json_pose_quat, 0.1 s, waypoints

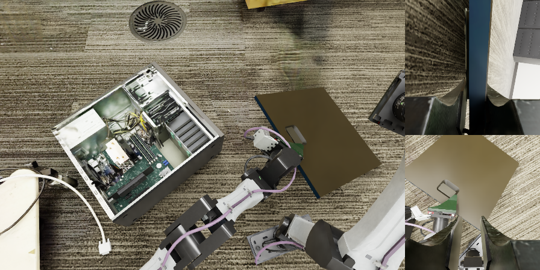R 174 -432 492, 46 -51 -73, -74 -67 0, 25. L 240 -389 169, 57 -73 -38, 6 -43 90, 16. Camera 60 1 966, 37 -13 -92, -32 -95 0
{"right": {"position": [0.174, -0.432, 0.492], "rotation": [0.151, 0.850, -0.376, 0.337], "gripper": 0.025}, "left": {"position": [0.240, -0.389, 0.169], "rotation": [0.503, 0.811, 0.181, 0.237], "gripper": 0.016}}

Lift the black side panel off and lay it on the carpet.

{"right": {"position": [0.175, -0.432, 0.492], "rotation": [0.147, 0.849, -0.378, 0.338], "gripper": 0.024}, "left": {"position": [0.251, -0.371, 0.142], "rotation": [0.489, 0.806, 0.203, 0.266], "gripper": 0.000}}
